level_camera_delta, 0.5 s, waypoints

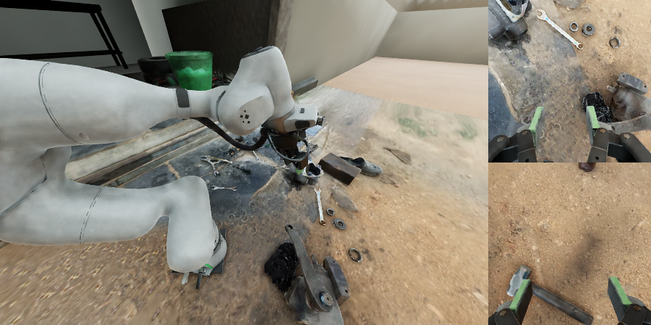R 180 326 -465, 47 88 1, 1 0 -100, 91. L 172 335 337, 42 91 0, 38 -18 -91, 56. Camera 714, 0 69 73, 100 0 0

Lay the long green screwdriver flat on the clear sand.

R476488413499499502500 L482504580479450512501
